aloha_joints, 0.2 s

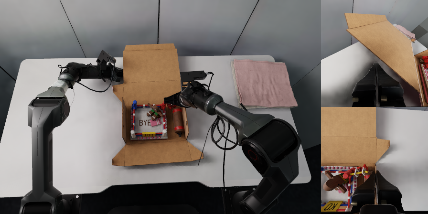R joints 32 111 -69 -21 38 44, 377 -129 91, 36 -3 -93, 4 -100 4, 2. L joints 0 158 -118 -76 58 87, 558 117 16, 29 -83 -48, -74 -51 44, 0. Camera 6 3 859, 41 -5 -91, -4 -100 3
[-0.006, 2.757, -2.051, -1.325, 1.017, 1.518, 0.00, 0.563, 1.934, -1.201, -0.368, 0.669, 0.766, 0.02]

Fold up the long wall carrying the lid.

[-0.006, 2.717, -2.055, -1.386, 1.097, 1.357, 0.00, 0.563, 1.934, -1.201, -0.368, 0.669, 0.766, 0.00]
